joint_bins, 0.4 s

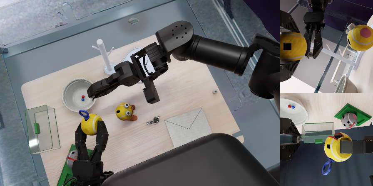R joints -42 -35 65 -79 44 -48 12, 377 90 191, 1 91 -40, 11 40 91, 17. L joints -10 59 -92 -105 -155 65 -46, 278 121 206, 89 -45 9, 44 80 -41, 56. Camera 146 8 904, 23 -10 -97, -38 -92 0

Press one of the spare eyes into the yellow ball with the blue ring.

137 127 125 114 123 143 135 0 128 125 130 129 127 127 126 95
